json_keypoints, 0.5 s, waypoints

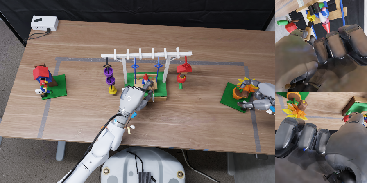R 438 -363 278, 12 52 -85, -95 30 5, 66, tips -54 -127 238, -52 -204 238, -20 -146 137, 1 -146 132, 19 -154 122. L 511 -12 168, 67 -58 -47, 64 12 76, 11, tips -30 160 228, -31 180 231, -8 146 136, 12 148 130, 31 153 121. Camera 26 25 1133, 43 2 -90, 5 -100 0
{"right": {"points": [424.0, -425.4, 379.9, 479.4, -376.1, 276.1, 397.2, -350.2, 280.5], "thumb": [-53.9, -127.2, 237.9], "index": [-51.9, -204.3, 237.6], "middle": [-20.3, -145.7, 137.1], "ring": [0.6, -146.2, 131.6], "little": [19.5, -153.7, 122.0]}, "left": {"points": [430.7, 57.3, 224.1, 520.4, -10.6, 179.4, 500.8, -14.3, 156.3], "thumb": [-29.6, 159.7, 228.0], "index": [-30.9, 180.0, 230.6], "middle": [-7.8, 146.1, 136.2], "ring": [12.4, 147.9, 130.5], "little": [31.0, 153.5, 120.7]}}

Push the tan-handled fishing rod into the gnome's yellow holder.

{"right": {"points": [424.1, -425.2, 380.1, 479.9, -376.2, 276.2, 396.6, -350.0, 280.6], "thumb": [-53.9, -127.6, 237.9], "index": [-51.8, -204.0, 237.6]}, "left": {"points": [434.1, 57.7, 221.8, 520.3, -10.8, 173.2, 507.4, -13.3, 158.0], "thumb": [-30.0, 159.0, 228.4], "index": [-30.8, 179.9, 230.6], "middle": [-7.9, 146.2, 136.1], "ring": [12.5, 147.8, 130.6]}}
